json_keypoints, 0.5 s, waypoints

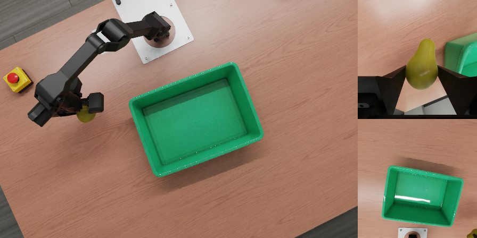R 181 -357 162, 25 11 -96, 37 91 19, 57. Camera 427 -119 1401, -6 3 -100, 45 90 0
{"arm": {"points": [151.8, -370.2, 277.4, 167.2, -392.7, 154.3, 195.5, -322.2, 169.3]}}

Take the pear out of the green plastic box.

{"arm": {"points": [116.4, -405.2, 159.5, 135.3, -411.5, 36.5, 184.7, -373.4, 60.2]}}
